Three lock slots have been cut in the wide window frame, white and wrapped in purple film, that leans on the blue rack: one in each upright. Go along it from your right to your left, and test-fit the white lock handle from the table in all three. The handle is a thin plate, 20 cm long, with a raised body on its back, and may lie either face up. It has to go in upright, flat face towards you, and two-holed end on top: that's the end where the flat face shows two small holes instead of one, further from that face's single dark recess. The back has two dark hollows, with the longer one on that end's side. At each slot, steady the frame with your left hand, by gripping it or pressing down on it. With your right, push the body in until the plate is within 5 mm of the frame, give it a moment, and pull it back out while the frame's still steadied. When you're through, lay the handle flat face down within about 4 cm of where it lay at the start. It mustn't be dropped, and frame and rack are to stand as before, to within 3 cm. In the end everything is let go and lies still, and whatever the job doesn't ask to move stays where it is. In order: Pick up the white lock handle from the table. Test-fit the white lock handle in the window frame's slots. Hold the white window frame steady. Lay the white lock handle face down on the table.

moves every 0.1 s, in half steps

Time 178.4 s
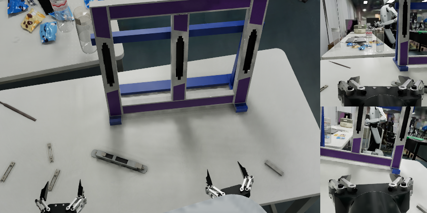C558 R546764367486523596597483518090e590738210 L434763355495524597600498505090e440751191

L503502505496506505460
L508504508495514509460
L515504519493526519470
L518512524486536527489
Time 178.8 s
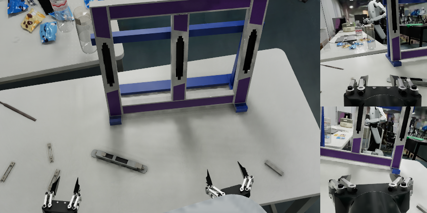C558 R546764367486523596597483518090e590738210 L437764357507530595599508490050e429749195

L519510528485542531500
L520510531484544533500
L518512530482544532500
L518510530482544532500e388446589
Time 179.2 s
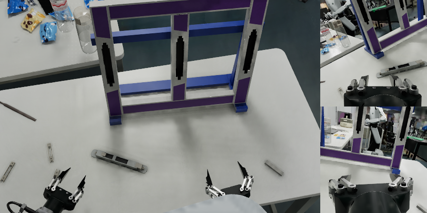C558 R546764367486523596597483518090e590738210 L442767361527543586589524461049e409743206

L518510530483542531500e402444597
L518512530481544530500
L520512533481544530500
L515508533482542532500
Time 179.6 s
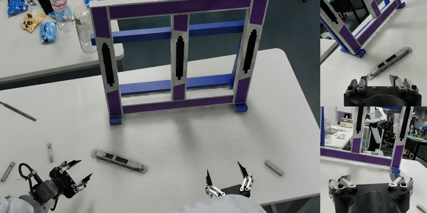C558 R546764367486523596597483518090e590738210 L448771366542564565560534428049e391732230

L518508532481542530500
L519508535480544528500
L519508536480544528500
L517508536479542529500
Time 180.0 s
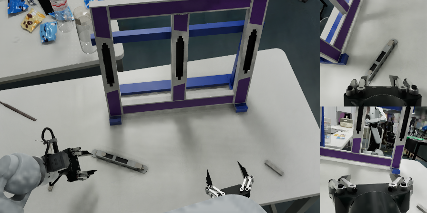C558 R546764367486523596597483518090e590738210 L453774370544581538525530408049e389726256

L519508535479542529500
L521508535478542527500
L517510534478540527500e533430634
L515510533477540529500e544420631
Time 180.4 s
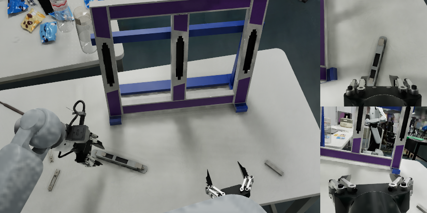C558 R546764367486523596597483518090e590738210 L458776375535593511490515402049e396716283

L510508530478536527500
L511508528481530524500
L503508519487518517500
L494504513492512512500e523442542
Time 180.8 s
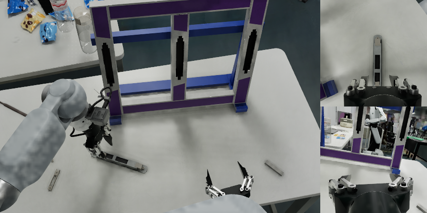C558 R546764367486523596597483518090e590738210 L461778379522597494469501405049e405704301

L493504504495506505500e509468519
L493502504
L495500503
L500500500
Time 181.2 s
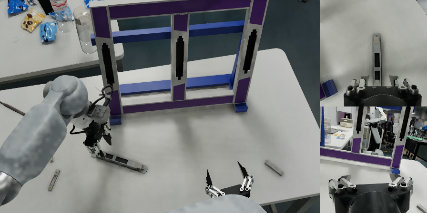C558 R546764367486523596597483518090e590738210 L460778380520598492468499405049e406701303

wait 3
L502512501
L506526502
L508542500
L507548498e502486507
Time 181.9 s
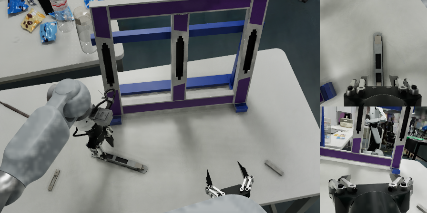C558 R546764367486523596597483518090e590738210 L462783380521597492467500405049e407702304

L505540497e500476508
L494530500
L499518502
L500514500
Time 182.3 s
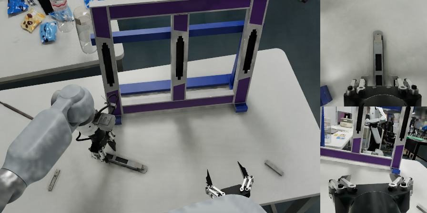C558 R546764367486523596597483518090e590738210 L462788380521598492467499405049e408700305

L499508502501500502460e499480504
L498504501501500502460e499480504
L496498501499500502463
L500500500500500500481
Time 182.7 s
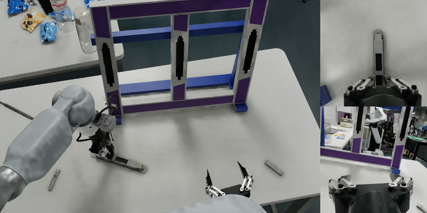C558 R546764367486523596597483518090e590738210 L462789380520598492467499405020e408697305

L500500500500500500481
L500500500500500500481
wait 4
R494494500501494502500 L500486500
R490488499500488506500 L500472500
R482476499503476511500e589476531 L507440496498498491490
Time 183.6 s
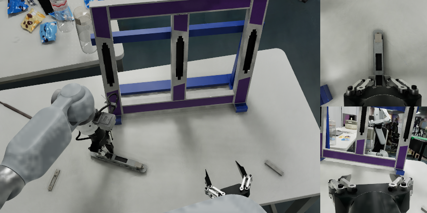C558 R543762366478522595596487525090e594737212 L462785379521597491468499405020e406695305

R471464500506466516500e610470544 L517414492497494482490e476452489
R466464501505458518500 L521404491496490472490e468452481
R471464500505458518500 L523408486495488467490
R475466501507458519500 L526416480492486462490
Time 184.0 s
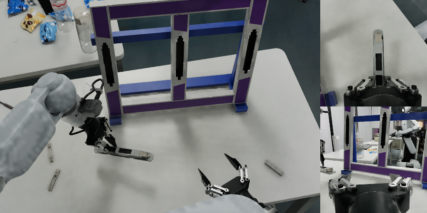C558 R536755366451514586587498549090e611732220 L467769377539592490474500403020e401690302

R472464504507458521500 L533416480491486458490
R475468507505460518462 L536422477490486456490e468498466
R475466507507458519462 L534426476490484456490e467498464
R474466505507458521474 L529430479491484460490
